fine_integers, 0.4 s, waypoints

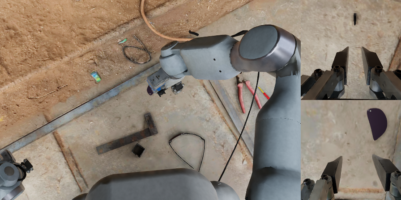R 432 -104 68, 0 1 -100, 88 48 0, 46. L 179 402 110, 12 8 -99, 58 -81 1, 18. Camera 91 -1 1436, 21 -2 -98, -9 -100 0
43168,-10404,6779,-15986,-26963,-53,4604,17889,40195,10987,-29489,-9452,-2159,1816

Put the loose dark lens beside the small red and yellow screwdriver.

44591,-3872,6487,-12145,-28953,-101,4622,17895,40188,10992,-29488,-9455,-2161,1870
